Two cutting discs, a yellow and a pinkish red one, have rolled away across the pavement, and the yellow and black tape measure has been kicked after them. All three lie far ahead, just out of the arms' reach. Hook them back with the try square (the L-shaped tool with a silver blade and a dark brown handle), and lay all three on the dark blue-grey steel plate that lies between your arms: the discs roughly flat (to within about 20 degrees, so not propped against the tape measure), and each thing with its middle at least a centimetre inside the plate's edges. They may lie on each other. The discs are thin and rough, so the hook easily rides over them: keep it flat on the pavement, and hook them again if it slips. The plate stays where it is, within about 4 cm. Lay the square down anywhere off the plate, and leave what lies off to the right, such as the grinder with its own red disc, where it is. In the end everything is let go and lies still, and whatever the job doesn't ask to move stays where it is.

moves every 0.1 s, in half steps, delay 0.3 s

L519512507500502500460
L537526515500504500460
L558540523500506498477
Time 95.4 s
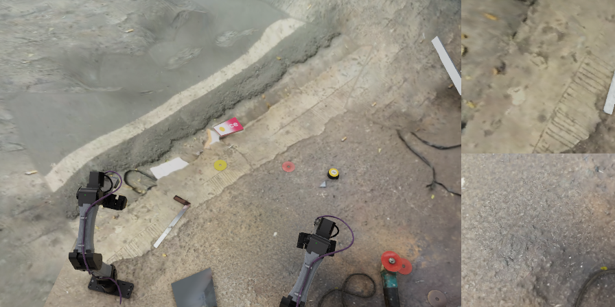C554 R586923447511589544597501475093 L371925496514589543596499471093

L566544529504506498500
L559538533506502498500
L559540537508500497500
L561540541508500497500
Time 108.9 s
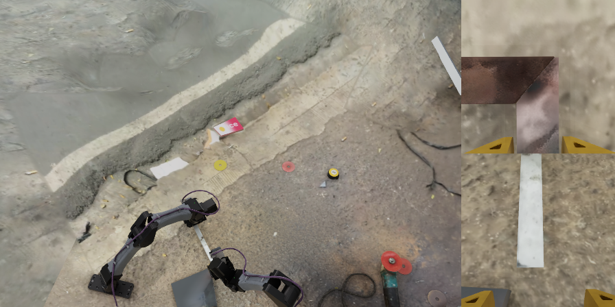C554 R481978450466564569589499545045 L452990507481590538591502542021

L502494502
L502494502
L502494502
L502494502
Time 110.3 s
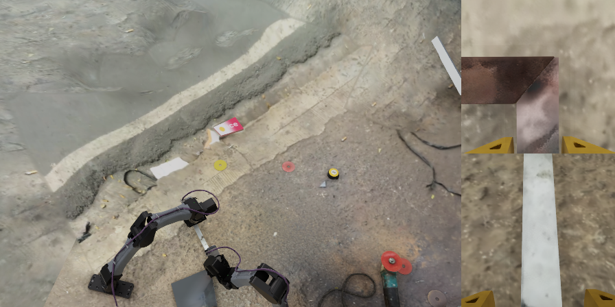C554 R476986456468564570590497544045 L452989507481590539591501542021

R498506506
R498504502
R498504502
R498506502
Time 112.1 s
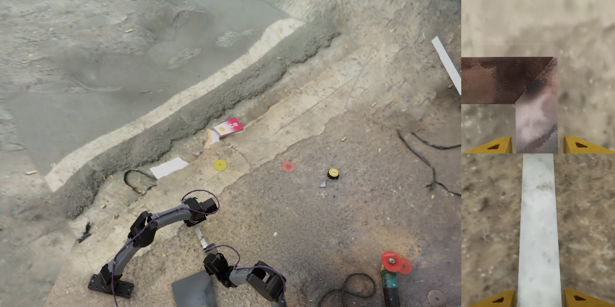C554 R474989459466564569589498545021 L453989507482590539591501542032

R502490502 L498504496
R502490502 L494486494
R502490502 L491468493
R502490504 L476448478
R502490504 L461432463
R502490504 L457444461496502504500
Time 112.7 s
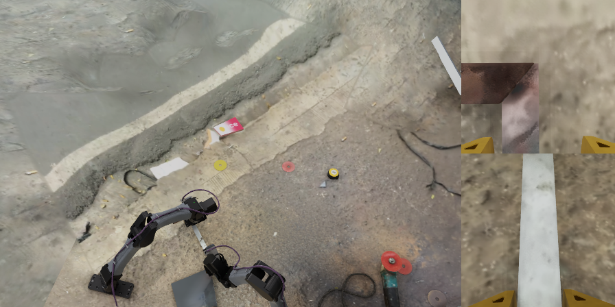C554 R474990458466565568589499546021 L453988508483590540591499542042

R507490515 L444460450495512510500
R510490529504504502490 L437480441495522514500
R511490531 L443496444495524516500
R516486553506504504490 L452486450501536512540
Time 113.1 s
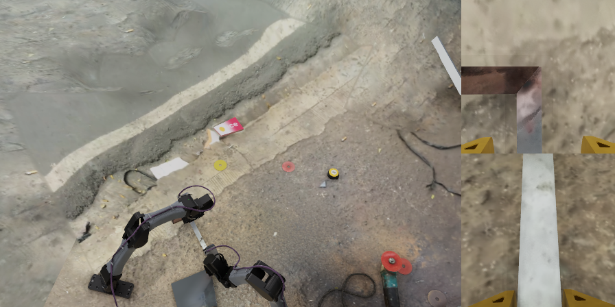C554 R474990458466565568589499546021 L451975506487590543590493542042

R518482573508502505490 L454478455505544510540
R509482565506500506490 L463488467503538510530
R504478574509498507490 L470488472505538510510
R494476579509494509490 L474494474505538510506
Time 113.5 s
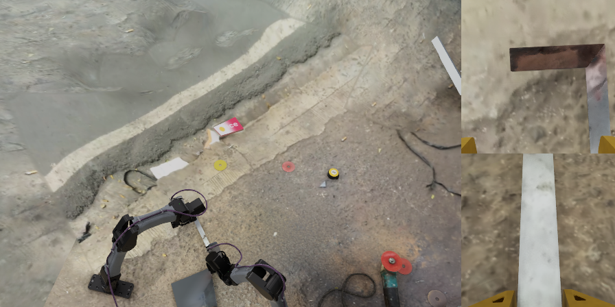C554 R478990462470565570591497542021 L442971497488590543594496533071

R495478589509494509490 L461502463503542514500
R504478596509496509490 L461494461505544512500
R506476598509496509490 L463488463507544509500
R504474596509494511490 L465488465507544509500
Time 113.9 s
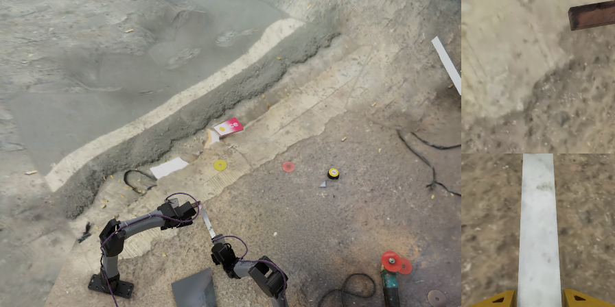C554 R484988473473563573592496539021 L435966492495588546598497518091

R504474596511492511490 L471498468505540510500
R506476596511492509490 L478504472503536512500
R505478594511492509490 L482510473501534512500
R506476596511492509490 L490516481499526510500
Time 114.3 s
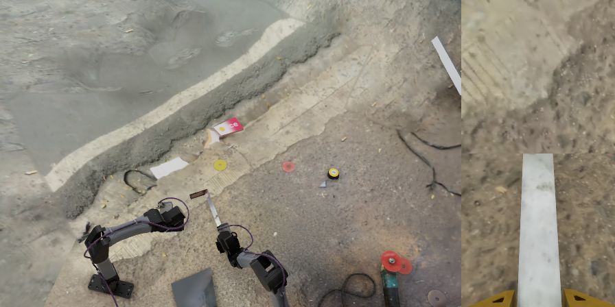C554 R490985486475561575594496535021 L428961486502586551600498500091

R506476596511492509490 L497522486497518508500
R508476596509492509490 L503524492496512506500
R509480594509492507490 L504528494496510506500
R511484591507492507490 L504528494496510506500
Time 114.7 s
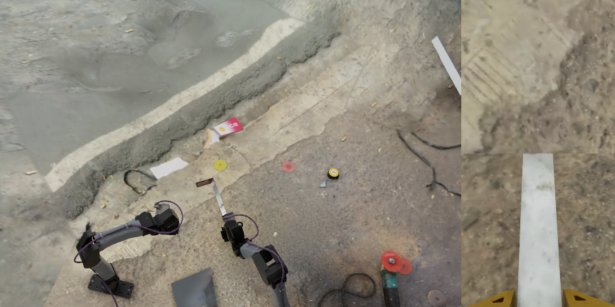C554 R496983500476558578595496532021 L424958483506585552599500489091

R513490589504492506490 L504526494496508506500
R515496587502492506490 L504520496496508504500
R517500587502492504490 L506512498
R517500587502492504490 L504510498
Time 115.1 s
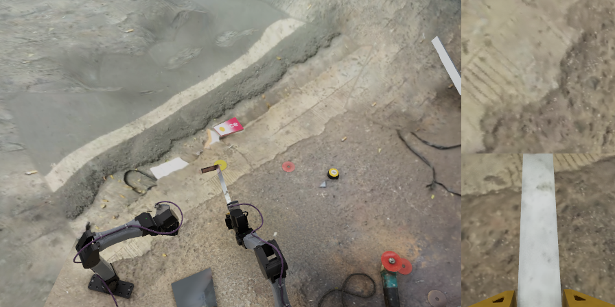C554 R501978514477552582596497529021 L424959482507585552599501486091

R517502587502492504490 L502508500
R519502587502492506490 L500506500
R516504581502492506490 L500506500
R507508558500492504490 L500506500
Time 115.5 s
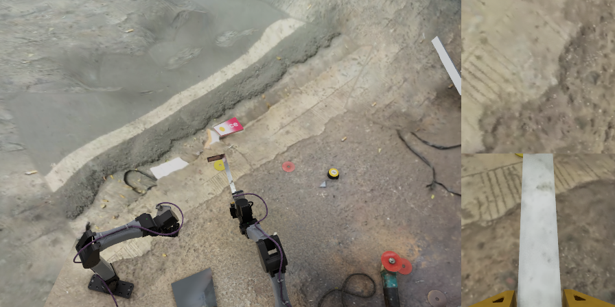C554 R506976528479550584596497526021 L425960482508586551599501483091

R502512548500490504490 L500506500
R497514542500490504490 L500506500
R496512544500488504490 L500506500
R499512542500490504490 L500504500
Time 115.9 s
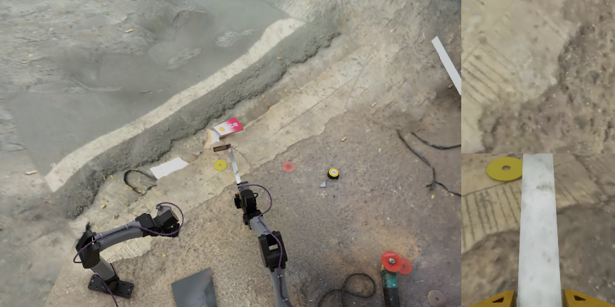C554 R512975539481547586597497523021 L425960482508586551598501483091

R501510536500490504490
R498510530500490504490
R496512528500490504490
R492512527500490504490
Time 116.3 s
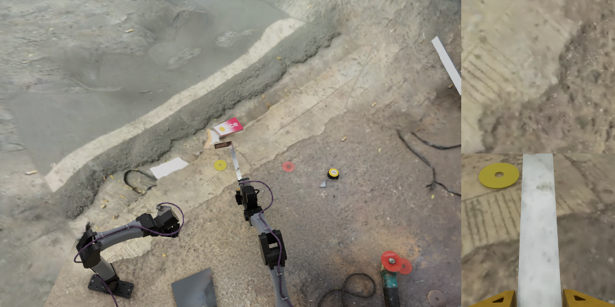C554 R513975545481547586597497523021 L425961482507586550598502483091

R492512527500490504490
R494512527500490504490
R494512521500490504490
R493512517500490504490
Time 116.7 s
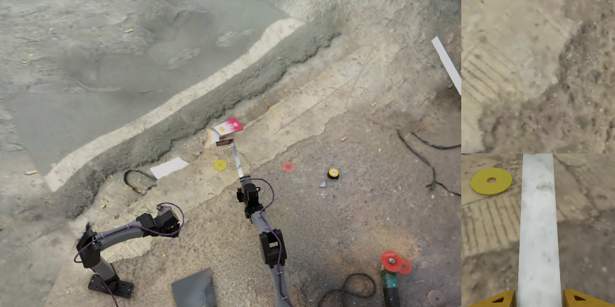C554 R515975548481547586597497522021 L425961482507586550598502483091

R491512511500490504490
R489512511502488504490
R489510511502488504490
R487510511502490506490
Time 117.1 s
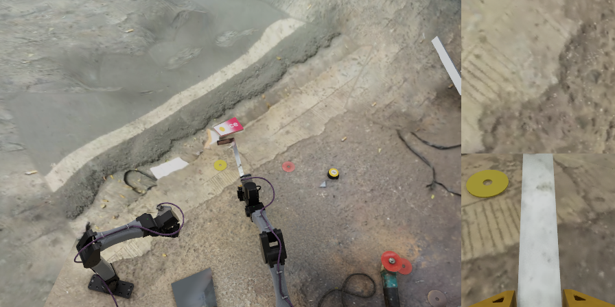C554 R515975549482547586597497522021 L425961482507586550598502483091

R489508511502492504490
R491502509502494504490
R494492506504496504490
R496486504
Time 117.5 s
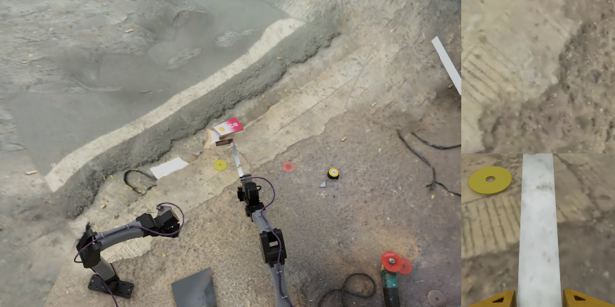C554 R515977550479547586597498524021 L425961482507586550598502483091

R500486504
R500486504
R500488504
R500488504
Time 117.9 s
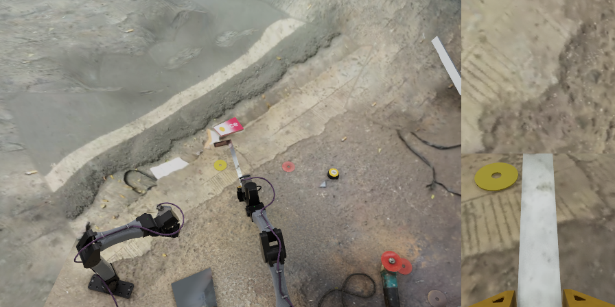C554 R514978550476548585596500527021 L425961482507586550598502483091

R500490502
R502492502
R502494500
R502496500
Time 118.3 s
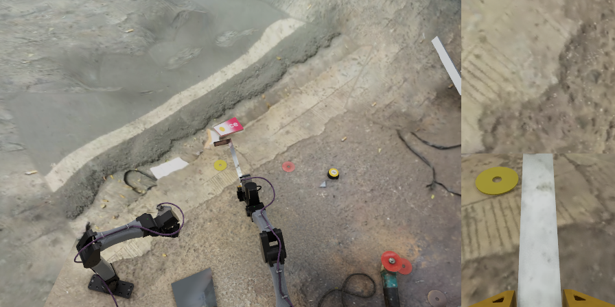C554 R514977550476546585596500527021 L425961482507586550598502483091

R502496500
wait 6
R494526506490498497490
R489556515481496493490
R489566515479496494490
R488612505467494489490
R487654493453490486490
